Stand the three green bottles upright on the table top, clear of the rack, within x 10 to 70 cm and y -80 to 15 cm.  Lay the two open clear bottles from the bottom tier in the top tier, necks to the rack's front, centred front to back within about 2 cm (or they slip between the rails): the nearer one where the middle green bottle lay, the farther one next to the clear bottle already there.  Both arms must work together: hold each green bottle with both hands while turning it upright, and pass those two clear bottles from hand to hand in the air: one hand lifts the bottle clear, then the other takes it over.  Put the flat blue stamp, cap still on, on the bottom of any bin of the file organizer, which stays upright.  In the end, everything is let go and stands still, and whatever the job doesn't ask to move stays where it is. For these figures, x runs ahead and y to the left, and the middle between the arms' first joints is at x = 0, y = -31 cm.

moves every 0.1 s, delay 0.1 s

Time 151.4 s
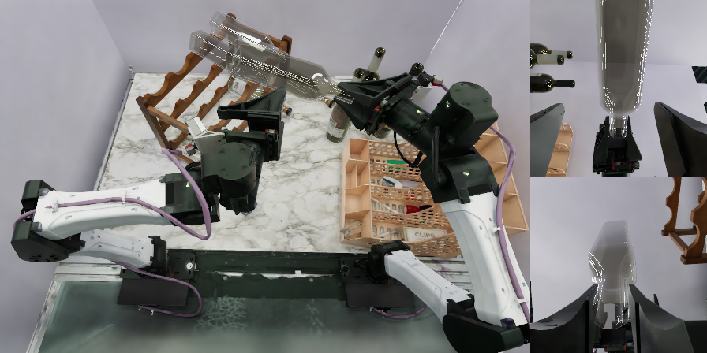C562 R536597349436503577498600495029 L506601340515499599495400499085

R500503500
R500503500
R500503500
R500503500
R500503500
R500503500
R500502500
hold
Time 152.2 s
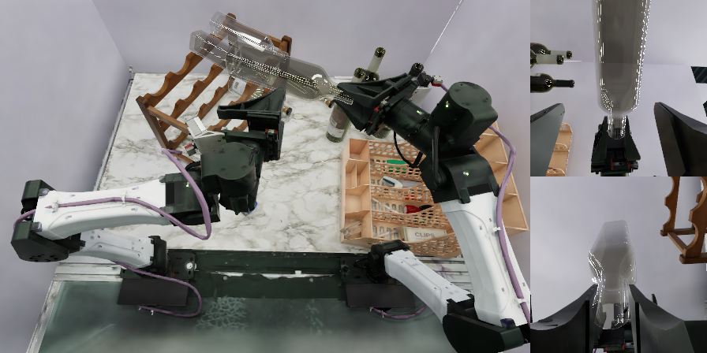C562 R536597349436503577498600494029 L506601340515498599494400499085

hold
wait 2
L506498510501504500500
L511497519502507500500
L513495531502508501500
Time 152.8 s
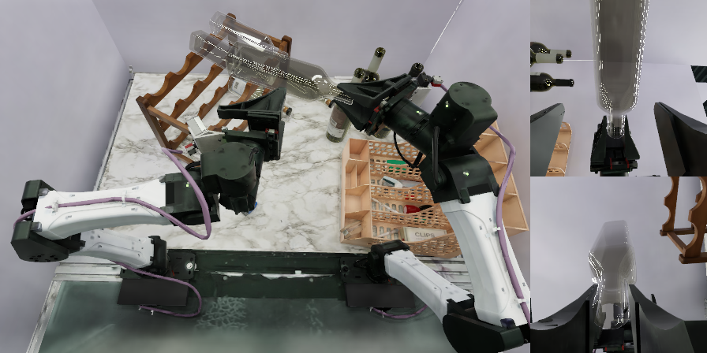C562 R536597349436504577499600494029 L506600341516498599494400499085

L515496537502508502500
L517496538502508503500
L516497538502508503500
L512498536502505503500
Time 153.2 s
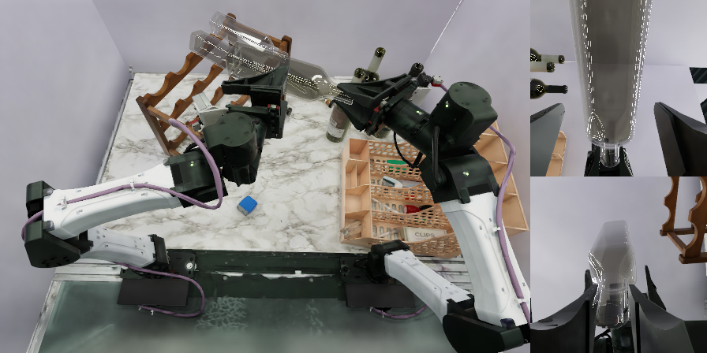C562 R536597349436504577499600494029 L508598353519497598493400498085

L507498534501503503500
L506499521501502503500
L505499510501502502500
L504501502501502502460
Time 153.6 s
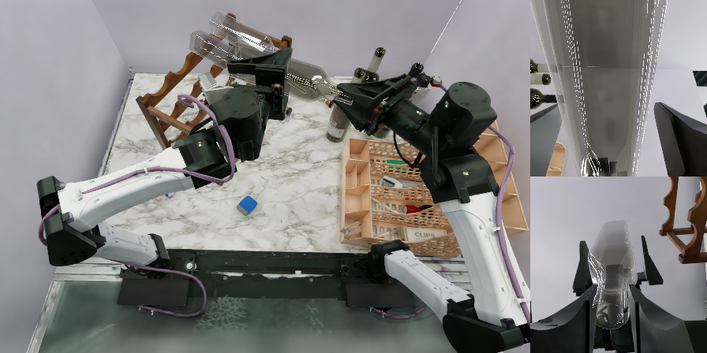C562 R536598349436504577499600494029 L510598363519497598494400498085

L503501501501502502460
L502501501501502502460
L502500501501501502460
L502500501501501502460
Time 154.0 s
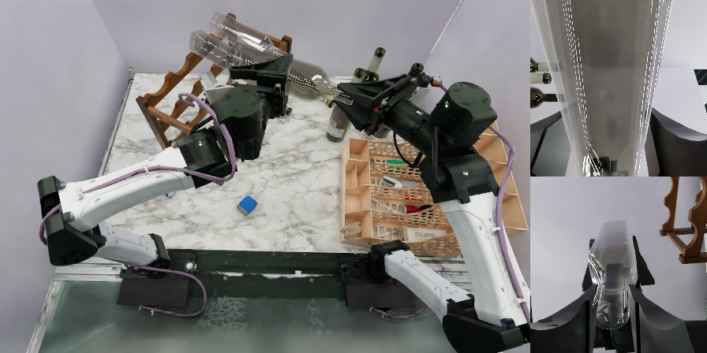C562 R536598349436504577498600494029 L510598363520497598494400498056

L502500501501501502460
R500500500500500500527 L502501501
R500501500500500500527 L502501501
R500501500500500500525 L501502500
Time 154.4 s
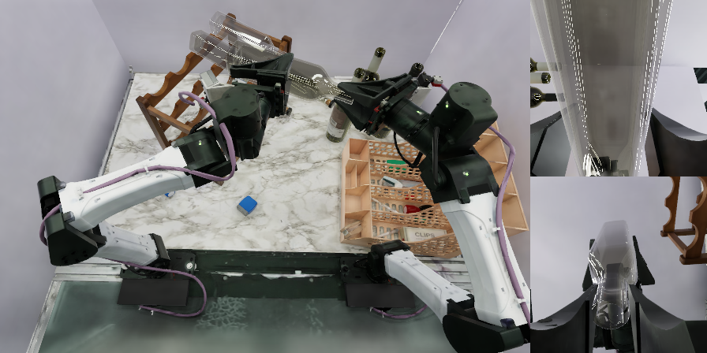C562 R537596349437502578498600495042 L511598363521497598496400498056

R499508501497499498500
R499509501497499498500 L498498500
R498508501497499498500 L498498500
R498508501497499499500 L499498500
R507508491497499499500 L499498500
R516507482497499499500 L498498500
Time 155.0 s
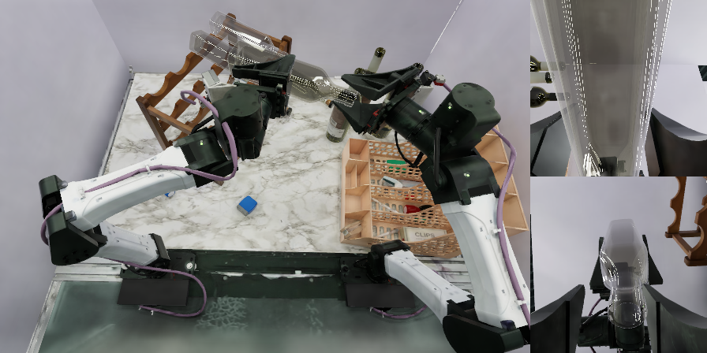C562 R537595349437501578497600497056 L511599363522497598497400498056

R528505470501501494500 L495503510498499500490
R535502462504503489500 L491508522497498501490
R528500469509504481500 L484517541493496505490
R517498478512504476500 L479524555491496507490
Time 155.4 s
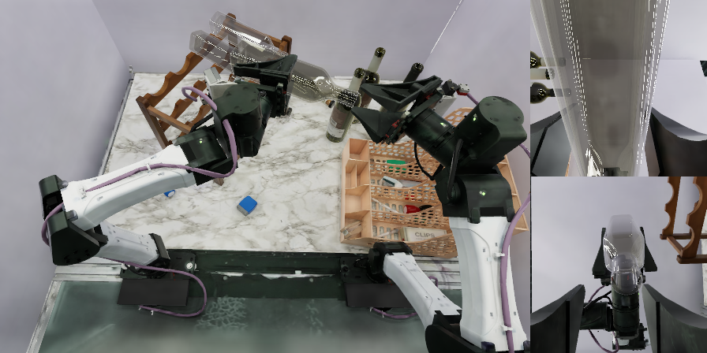C562 R547594342442500581501600501056 L511601366524499597499400499056

R508502489512504472500 L476520558489498506490
R508512501510506470500 L474509553490502503490
R512514507510509469500 L469498544491503500490
R514512509511511469500 L465492538492504499490
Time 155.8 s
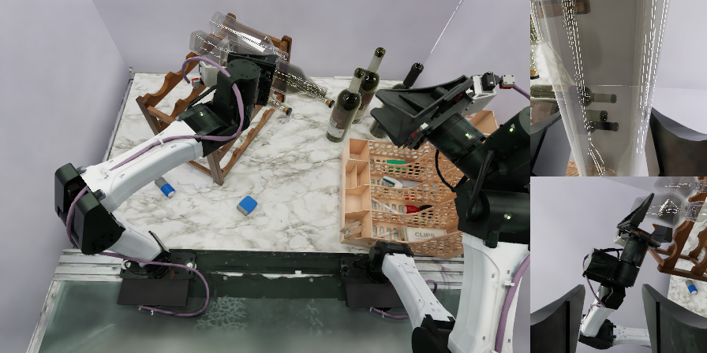C562 R549588335445497583525595520056 L502618387516519597517403516056

R514510509512512469500 L460491529491505500490
R515509508513513469500 L457492525490505501490
R517508509513514468500 L454492519490506502490
R519507510513515468500 L452493516490506502490
